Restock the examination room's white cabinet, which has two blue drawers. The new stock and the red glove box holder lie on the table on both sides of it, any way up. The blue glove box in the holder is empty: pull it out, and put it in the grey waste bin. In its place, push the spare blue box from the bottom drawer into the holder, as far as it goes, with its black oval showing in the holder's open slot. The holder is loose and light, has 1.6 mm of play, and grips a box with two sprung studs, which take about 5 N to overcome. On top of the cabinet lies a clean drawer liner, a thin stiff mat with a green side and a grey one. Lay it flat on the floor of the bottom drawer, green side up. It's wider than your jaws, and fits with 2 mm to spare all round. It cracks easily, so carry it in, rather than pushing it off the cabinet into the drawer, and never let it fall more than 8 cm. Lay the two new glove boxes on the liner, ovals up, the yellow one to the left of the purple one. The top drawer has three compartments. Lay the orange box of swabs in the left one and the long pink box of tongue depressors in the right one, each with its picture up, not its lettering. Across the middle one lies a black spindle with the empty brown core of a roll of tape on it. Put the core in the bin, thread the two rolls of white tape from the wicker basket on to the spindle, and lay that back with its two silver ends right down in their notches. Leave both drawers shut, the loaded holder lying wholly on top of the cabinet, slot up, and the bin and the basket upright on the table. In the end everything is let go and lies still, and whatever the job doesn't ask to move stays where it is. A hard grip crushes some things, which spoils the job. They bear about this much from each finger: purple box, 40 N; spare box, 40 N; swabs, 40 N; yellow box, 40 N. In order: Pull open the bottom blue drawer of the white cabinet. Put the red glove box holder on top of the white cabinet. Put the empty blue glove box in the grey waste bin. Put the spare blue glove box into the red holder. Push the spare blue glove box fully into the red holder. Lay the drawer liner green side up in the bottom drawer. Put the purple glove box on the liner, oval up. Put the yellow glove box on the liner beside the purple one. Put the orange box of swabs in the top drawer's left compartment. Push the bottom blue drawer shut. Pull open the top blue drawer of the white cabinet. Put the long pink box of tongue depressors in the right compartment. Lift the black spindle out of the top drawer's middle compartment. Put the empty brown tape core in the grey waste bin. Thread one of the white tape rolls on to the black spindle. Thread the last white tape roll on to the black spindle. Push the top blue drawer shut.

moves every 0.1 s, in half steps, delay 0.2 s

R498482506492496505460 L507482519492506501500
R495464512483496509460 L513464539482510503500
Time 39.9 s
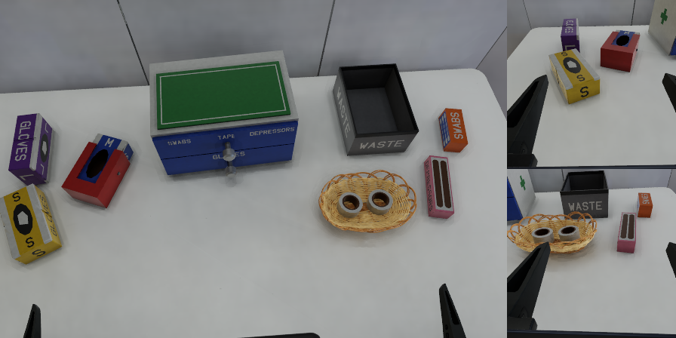C561 R581634280495503600600503505097 L414634270490502599599502510097

R486448527475492508463 L514466557476512504500
R485446539471494510482 L505480569474508502500
R481452541473492508493 L505492565474508500500
R471462544478492504500 L506500559476508500500
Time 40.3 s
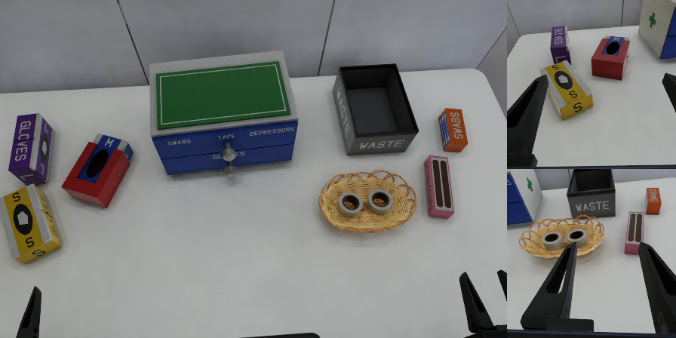C561 R579624285490518598599513508046 L417626280498512599600505501097

R464466549478492502500 L510502557480512501500
R466468556476496500500 L506502559482510501500
R475478538484498499500 L497504544486502501500
R471486538486498499500 L501510542486504501500
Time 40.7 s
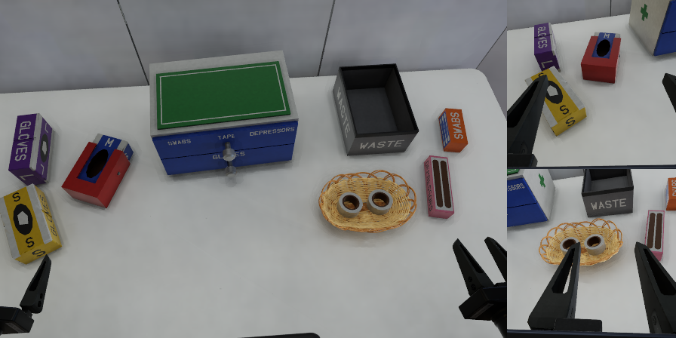C561 R573618294484531594598517511046 L419624289505521598600506494097

R459488543484496499500 L505508546488506501500
R450486554482496497500 L504510552486506499500
R463492537486498497500 L503512538488506499500
R461498535488500497500 L501514538490506499500
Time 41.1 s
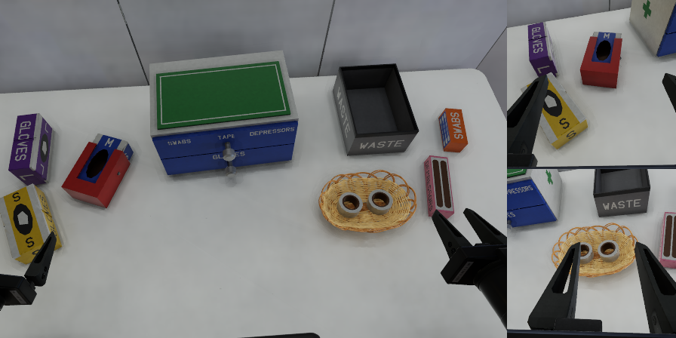C561 R564615303482541589598518511046 L420625298509529595599506489097

R451500538488500497500 L501516542490504499500
R440504546486496495500 L500520548488504499500
R458504531490498495500 L501518534490504499500
R458508527492500493500 L502520532490504499500
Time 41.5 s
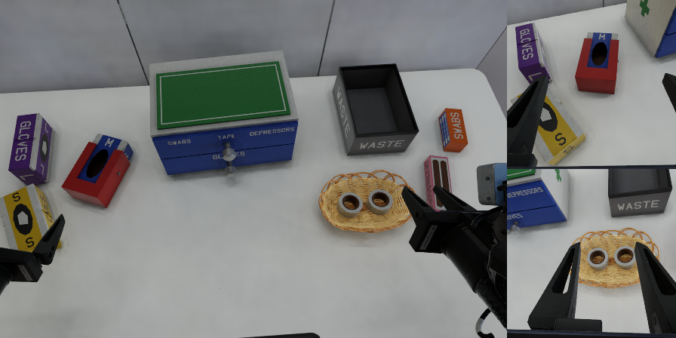C561 R554615311482549585598517511046 L420627305512533594599505485097

R448510528492498493500 L501520534492504501500
R435518533490496493500 L501522540492504501500
R456514523492500495500 L502520530492504499500
R454516521494500494500 L502520528492504499500
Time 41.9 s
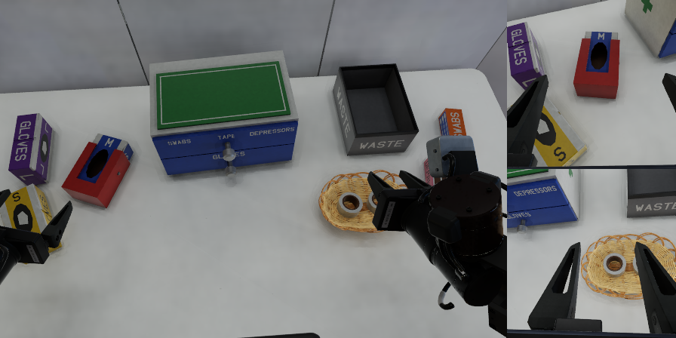C561 R545617316482553583598515512046 L421629310514536592598506483097

R446518522494500494500 L502522530492504499500
R436528525492498493500 L501524534492504499500
R454522519494498494500 L500522526492504499500
R456522519496500494500 L500520524492504499500
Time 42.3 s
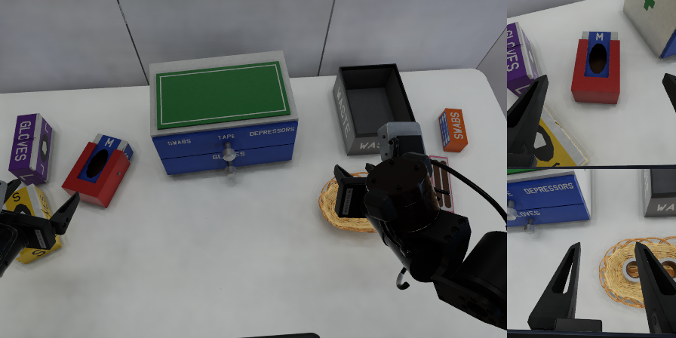C561 R533622320483558580599512512046 L421632316517540590598505480097

R448524520496500496500 L500522526494502500500
R438532523494498494500 L500524528494502498500
R457524517496500494500 L499522520494502498500
R457524517498500496500 L499520518494502500500
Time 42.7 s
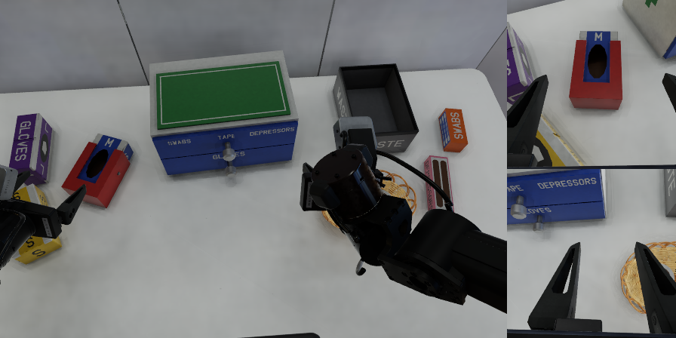C561 R524626324484561578599510513046 L422635320519542589597504478097

R450528518498500496500 L501522520494502500500
R442538522496500494500 L500522522494504500500
R459530515496500494500 L499520516
R461530513 L499520518
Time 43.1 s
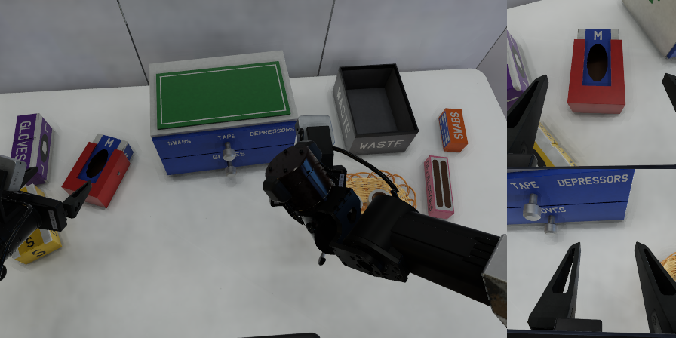C561 R513633327485563576599507513046 L422638324521545587597503475097

R455536515500500496500 L499522520496502500500
R445546518498498494500 L498526522492502497500
R461538513498500494500 L499520516494502498500
R467534510498500496500 L499518514
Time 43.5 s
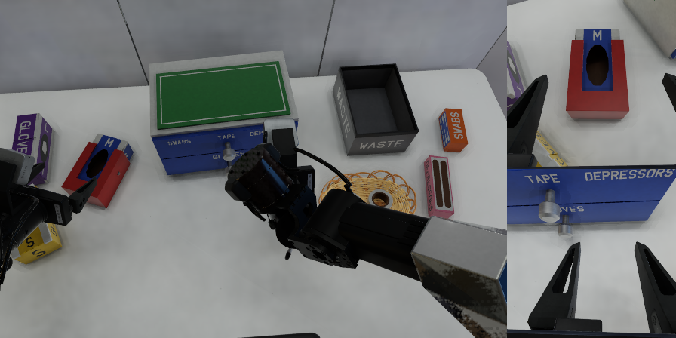C561 R505640329486564575599505514046 L423641327523546586596502473097

R467532508500500496500 L497518512496500500500
R467534508 L497518510
R473532506498500496500 L499514508496502500500
R478522504 L499510508
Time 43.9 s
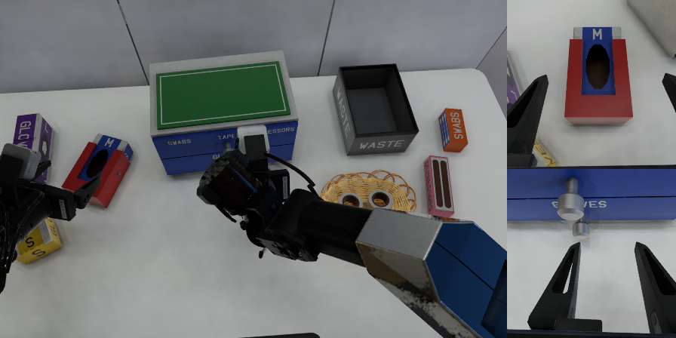C561 R497648331487565575599502515046 L423644329524548584596501472097

R490508505 L498506506
R494508504 L498510506
R494508504 L498510506
R492512503500502496500 L498512506
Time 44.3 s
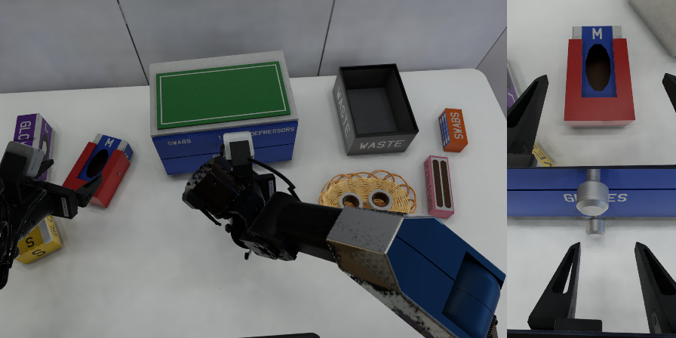C561 R494650331487566574599502515046 L423644330524548584596501472097

R492510503 L498512506496502500500
R494510504 L498512506
R494508502 L497510508
R496508502 L498510506
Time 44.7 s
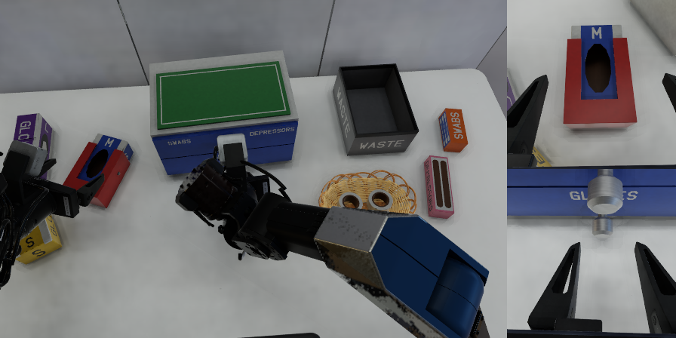C561 R492653331488566574599501515046 L423646331525549583596501471097

L498508504
R502498504 L496506502
R504496504 L496504502
R504496502 L498504502
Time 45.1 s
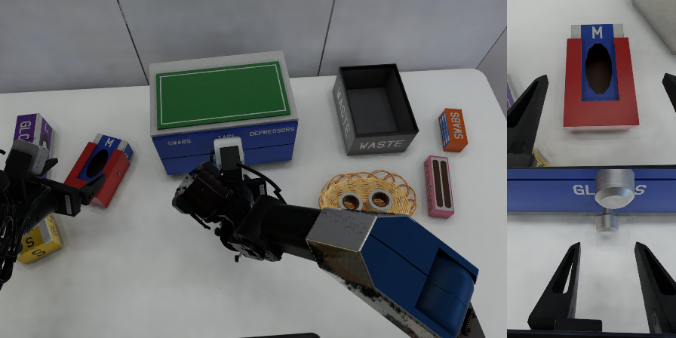C561 R491654331488567574599501515046 L423646332525549583596501471097

R504496502 L498504502
R504496502
R502496502
R502496502
hold
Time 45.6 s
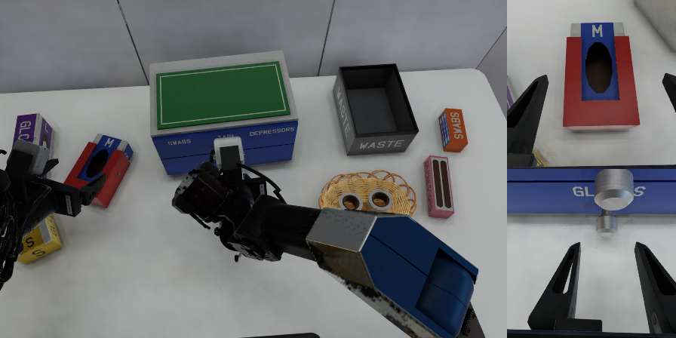C561 R491654331489566574599501515046 L423647332525550583596501471097

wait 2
R499512514 L500524502
R498522524 L500544506
R498524526 L502554502494500500500
R498524522 L502550500492500499500
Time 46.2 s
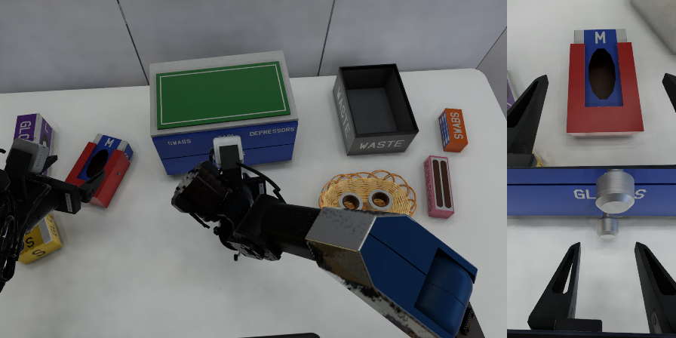C561 R491656334489566575599500514046 L423650333525548584596502471097

R495516520 L502540500
R495514518 L502532500
R497512514 L502530500
R497510510 L502520500
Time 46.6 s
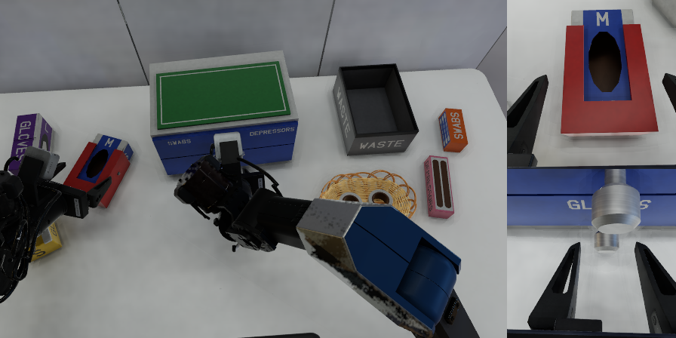C561 R491659337489566575599500514046 L423656334525549583596501471097

R497508508 L504518498
R497508510 L504518498
R497510510 L504520498
R497510512 L504522500
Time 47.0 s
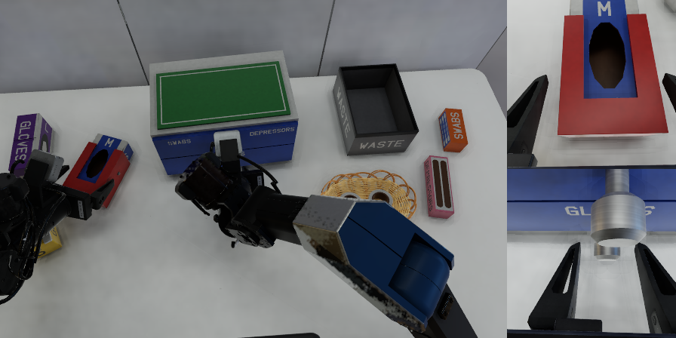C561 R490660339489566575599500514046 L423659335525549583596501471097

R497508508 L504516498
R498504504500498500462 L504512496498500500468
R498502502500498500462 L504506498498500500468
R498502500500498500478 L502504498498500498482
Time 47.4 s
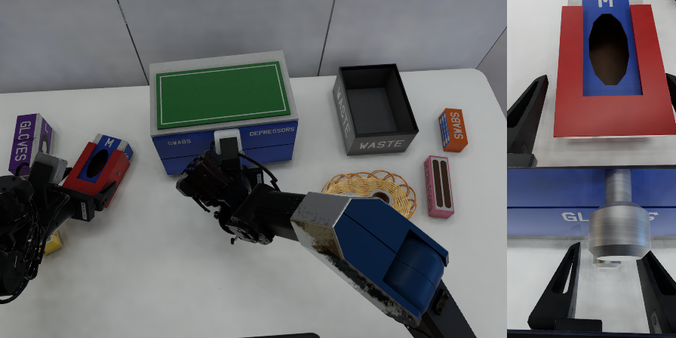C561 R490661340489566575599500514031 L423661335525550583596501471084

R500502500500498500488 L502502498498500498490
R500500500500498500487 L502504496498500500490
R500500500500500500487 L502502498500500500490
hold
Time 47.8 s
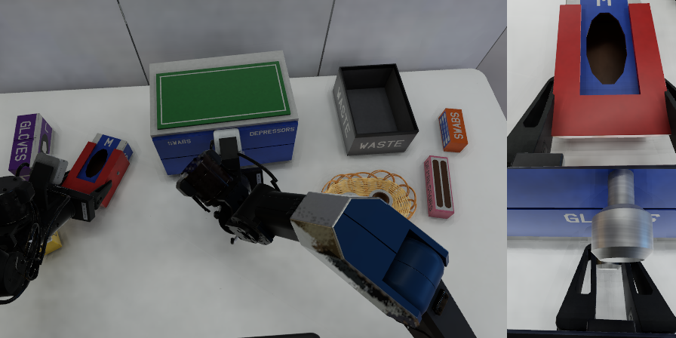C561 R490661340489565575599500515022 L423661335525550583596501471076

hold
hold
hold
R500502500 L500502498
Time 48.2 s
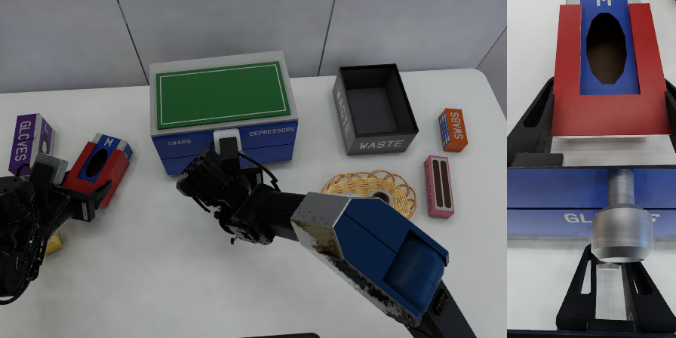C561 R490661340489565575599500515022 L423661335524549583596501471076

hold
R502502476 L500474494
R506502452 L499446492
R513504429 L497430492
R514504417 L496422502508500501490
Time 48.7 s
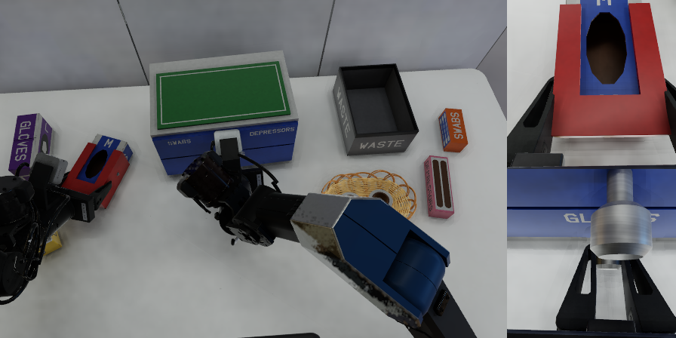C561 R491661336488565575599501514022 L423659332525554580596499471076

R511502435 L496434506512500501490
R511504437 L493456508510500503490
R511502431 L493476508508500503490
R511504437 L493482508506500500490
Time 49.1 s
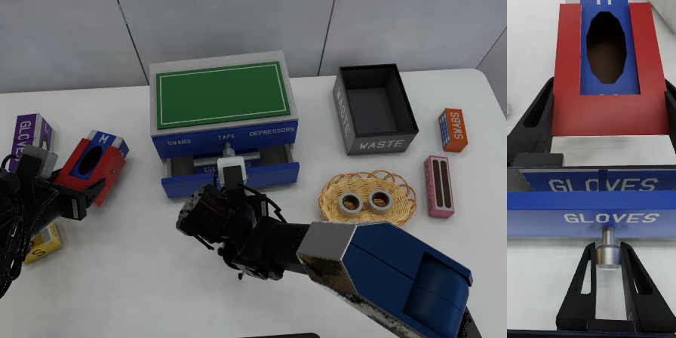C561 R492661323488565575599501514022 L424652331526553581596499471076

R511502437 L495484508506500500490
R513502429 L493484508506498502490
R510504443 L495484508508498503490
R507504458 L515480491506508500490
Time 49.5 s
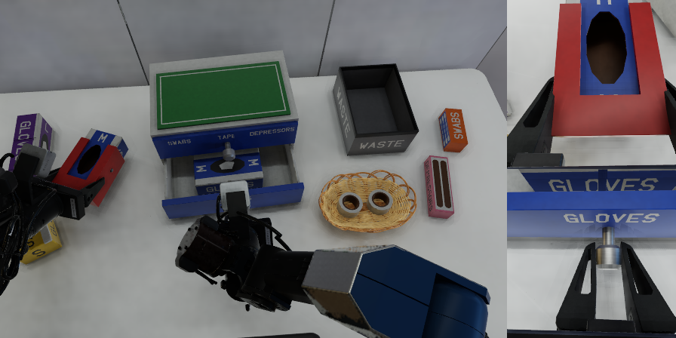C561 R494661312489565575599501514022 L423651332526552581596499470076

R505502464 L532480472502518500490
R507502464 L545476459502524500490
R506502470 L554470454502526500490
R505502480 L543476465502520500490
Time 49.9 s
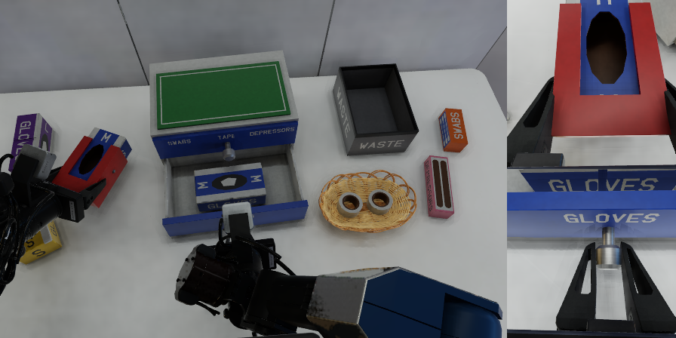C561 R495661306489565575599501514022 L428648328534551579592499461076

R506502478 L543472465504520500490
R506502474 L551474458502526500490
R506502478 L538480471502518500490
R505502488 L536478477504516500490
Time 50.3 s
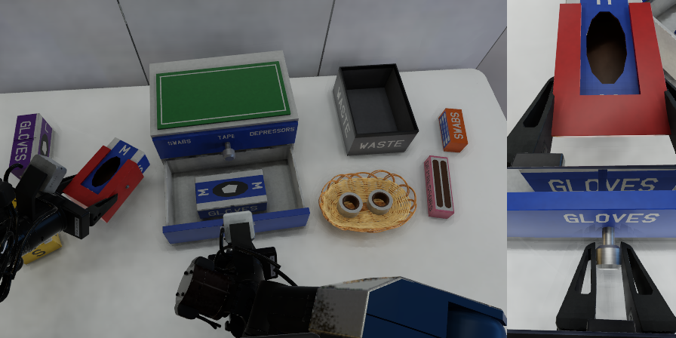C561 R495661303489565575599501514022 L438644319547551572584499446076

R502502494 L548478470502522500490
R502504494500498498520 L559476464502528500490
R502502494500498498520 L559474468504528500490
R503478484500500500514 L556478474504524500490
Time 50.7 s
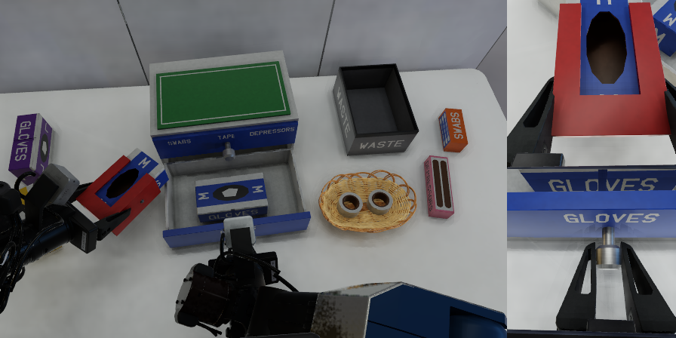C561 R496661302489565575599501514026 L446641314556551565576500435076

R504454478 L556482478502522500490
R510442473502488504540 L555486482502522500490
R522444472504480506540 L553488484502522500490
R542458471502472506538 L551490486500522500490
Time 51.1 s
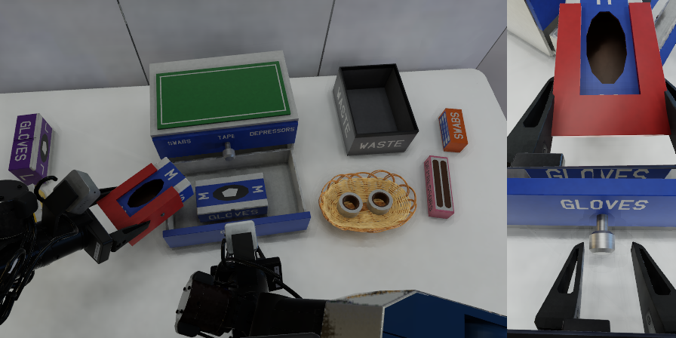C561 R498655297486566574598499520064 L458637309566550556564501423076

R550468472502464506519 L549494490500520500490
R552470480504464506507 L547496493500518500490
R549470488504466506500 L547498493500518502490
R542470499502466504500 L544498495500516502490
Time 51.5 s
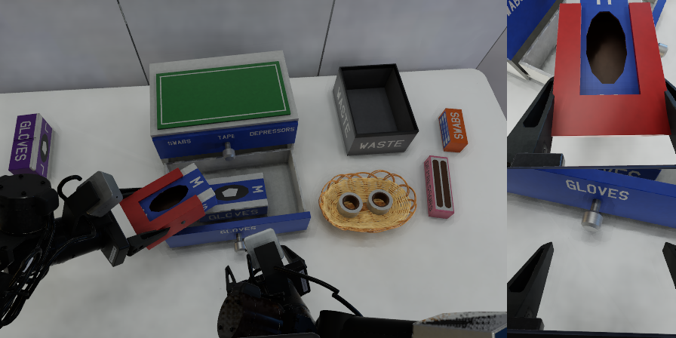C561 R506649292465565568589501546092 L467636307573550547554501416076

R538470507502466502500 L540498497500516500490
R531466516502468502500 L538498497500514500490
R527466520502468502500 L538500497498514500490
R526464524502468502500 L536500497498514500490
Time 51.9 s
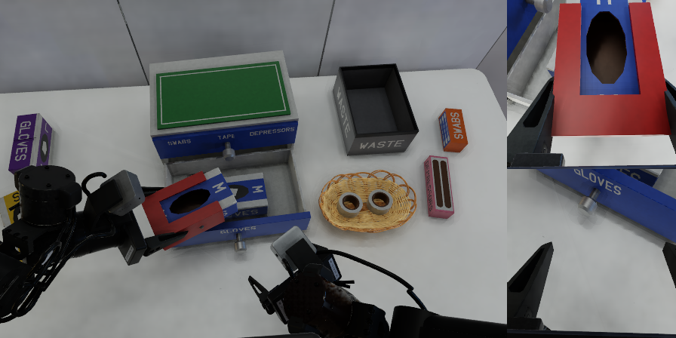C561 R512644292447565555572500569092 L474635306577550540545502411076

R528466524502468500500 L534500499500512502490
R526466526502470500500 L532502498500510502490
R524462528502470500500 L530500498500510500490
R524464528502470498500 L528502498500510500490
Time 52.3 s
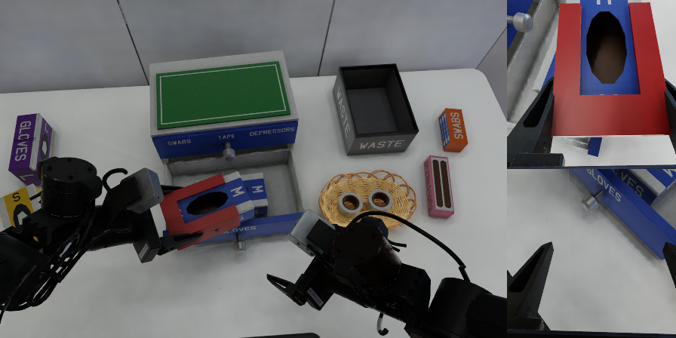C561 R515639294436566540553500585092 L480634306579550534538502408076

R524464530502470500500 L528502498500512502490
R524464530502470500500 L528500498498512502490
R526470530500470498500 L528500498498510500490
R522470530500468496500 L526500498500508500490
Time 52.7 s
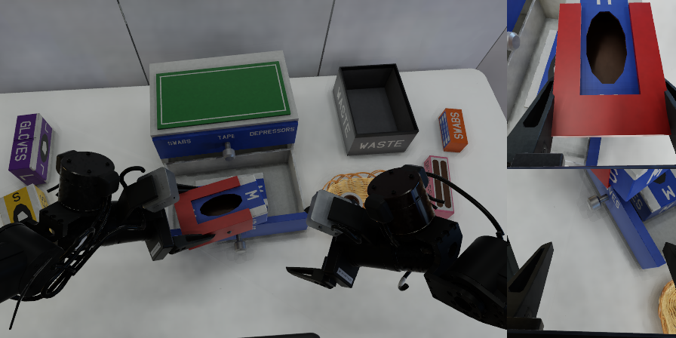C561 R520632297428566519524498597092 L485634306581551528531502405076

R520472532500470496500 L524502498500508500490
R509476539498468498500 L524500498500508500490
R501482542498468498500 L522502498500508500490
R491494545498474498500 L514500499500506500490
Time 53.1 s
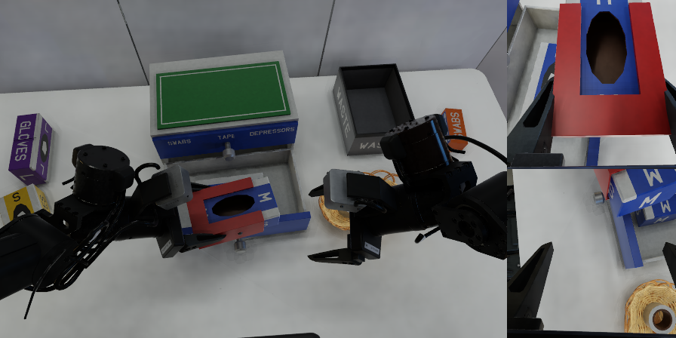C561 R523627301426567502501497600092 L489634305583551525527502404076

R487500539498482498500 L506502498
R487502533500486498500
R488500525500488500500
R490500521500492500500
